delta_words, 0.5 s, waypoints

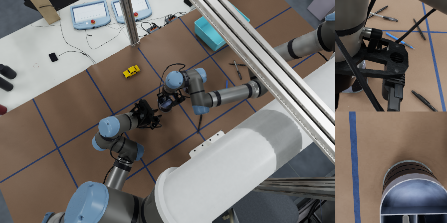R -8 1192 490, -13 98 18, -85 -2 -53, 23. L -50 1026 316, 59 71 38, 55 0 -84, 32. Camera 1361, 0 95 30, 100 0 0

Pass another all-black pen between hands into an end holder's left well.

R right 31 up 42 near 10 tipnear 3 cw 8 open 10 L right 0 close 1
